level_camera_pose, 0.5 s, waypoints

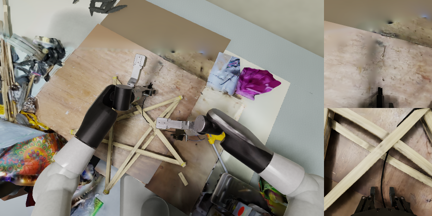R 87 830 102, -38 93 4, 11 0 99, 28. L -39 822 304, 31 84 45, 93 -17 -32, 33. Camera 859, 4 97 25, 100 -4 0
R522707275462593504511500599028 L490706326531584545593483468033

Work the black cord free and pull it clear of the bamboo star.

R522710275462593504511500599028 L492710328531584545593483468032
